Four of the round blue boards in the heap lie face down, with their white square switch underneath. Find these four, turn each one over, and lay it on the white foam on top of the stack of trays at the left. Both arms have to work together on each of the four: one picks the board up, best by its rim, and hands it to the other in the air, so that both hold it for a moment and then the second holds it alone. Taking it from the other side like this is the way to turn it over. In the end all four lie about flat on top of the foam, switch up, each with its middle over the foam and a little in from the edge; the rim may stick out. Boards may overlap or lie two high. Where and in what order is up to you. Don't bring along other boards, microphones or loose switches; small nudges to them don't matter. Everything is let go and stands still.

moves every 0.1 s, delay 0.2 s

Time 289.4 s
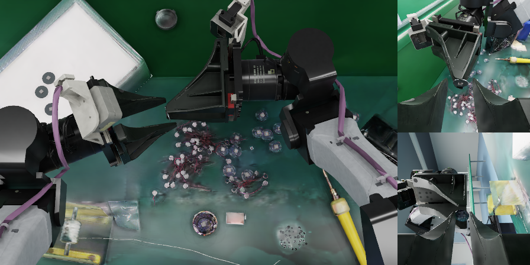C573 R489693317400502498502600497019 L491692315592500538538499408033

L500500499500500500485
L499500499500500500488
L499500499500500500492
L499500499500500500492
L499500499500500500492
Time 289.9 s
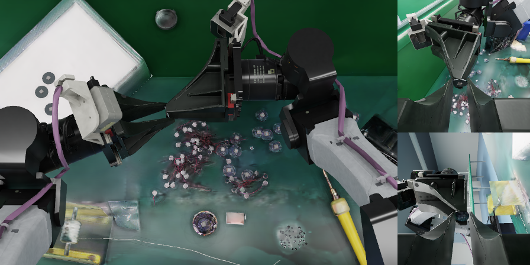C573 R489693317400502498502600497019 L491692314592500538538499408019

hold
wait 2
R500500500500500500514
R500500500500500500514
R500500500500500500511
R501502499 L500498501
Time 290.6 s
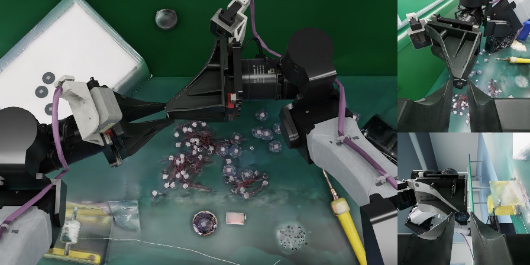C573 R489693317400501498501600498031 L491692314592501538538498408019

R501502499 L500498501
R501502499 L500498501
R502503500 L499498501500500503490
R504503501 L498498500499500507490
R508502503 L493497501499499514490
R512502506 L489498503502499519490
R519502511 L482501508506499523490
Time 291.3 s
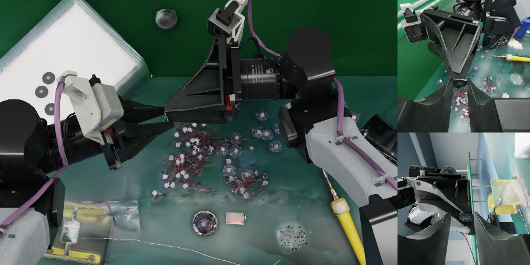C573 R488693316400501495501600498033 L491693313592507538539491408019

R524502513500503500500 L476502515511499526490
R524502512 L469496526515500527490
R521502509 L463499532515500528490
R518502507 L460509536512500528490
R517504506 L458521536507500528490
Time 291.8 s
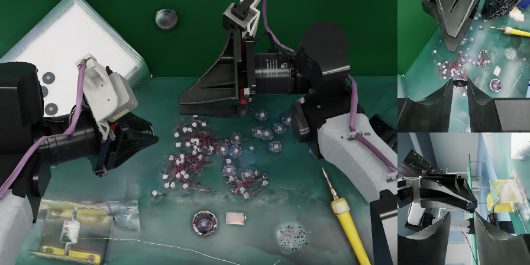C573 R494692319400501498501600498033 L484696310586537534541488410019

R516505506 L458526536504500528490
R515506506 L457526537503500528490
R511507505 L468519529504500521490
R510508504 L469520528502500520490
R510509504 L467523527499499522490
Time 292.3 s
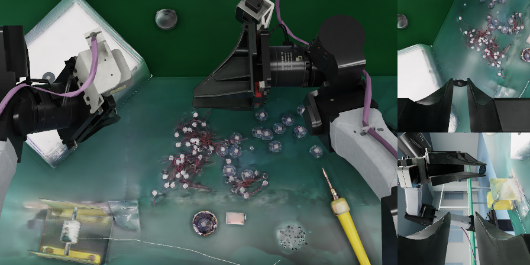C573 R499691321400501498501600500033 L469703320568565533542503409019

R509509504 L472519525499499517490
R510509505 L471524524498499519490
R509509505497501499500 L470526524497499521490
R509509505 L469530527496499524490
R509509505 L472532523495499524490
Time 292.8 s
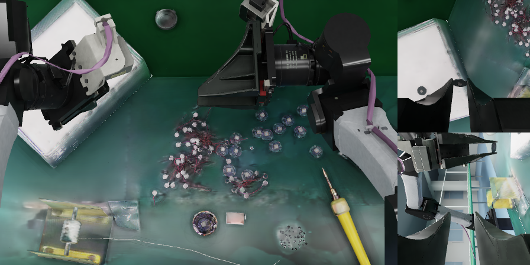C573 R500691321400501497501600499033 L461709326553579531542507409019

R508508504 L478526518497499520490
R507508504 L485522514497500518490
R507508504 L490519512497500517490
R507508504 L492519512497500516490
R507508504 L493519509497500514490
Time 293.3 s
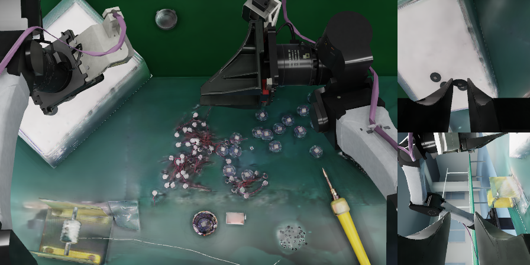C573 R500691321400501498501600497033 L451718332531591526542512410019

R505508503 L494517507496500513490
R503508502 L495515506496500514490
R501508501 L496515507496499514490
R500506501 L497515506497499514490
R500503500 L497514505497499513490
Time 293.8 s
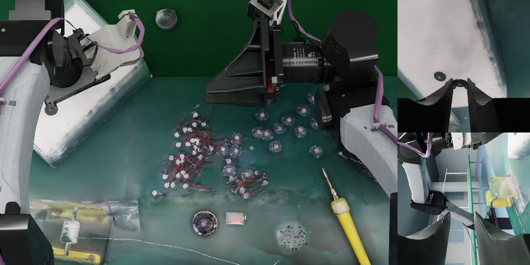C573 R502692322400501498501600498033 L448722334515596522540514409019

L497512504496498513490
L498510504497498509490
L499509504499499506490
L499508503499499503490
L500507502
